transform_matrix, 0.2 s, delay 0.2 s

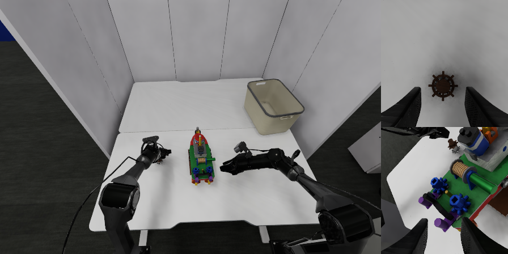R 310 -75 228, 18 81 -56, 68 -51 -52, 35. L 456 261 110, 48 9 -87, 19 -98 0, 45. Camera -45 70 929, 65 0 -76, -3 -100 -3
right matrix: 0.708 0.684 0.177 0.310 0.290 -0.510 0.810 -0.075 0.644 -0.522 -0.559 0.228; gripper: 0.035
left matrix: 0.858 0.193 0.475 0.456 0.168 -0.981 0.093 0.261 0.484 0.000 -0.875 0.110; gripper: 0.045

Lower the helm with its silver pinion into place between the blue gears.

right matrix: 0.707 0.684 0.178 0.311 0.290 -0.510 0.810 -0.075 0.645 -0.521 -0.559 0.229
left matrix: 0.853 0.202 0.481 0.464 0.176 -0.979 0.100 0.263 0.492 0.000 -0.871 0.080
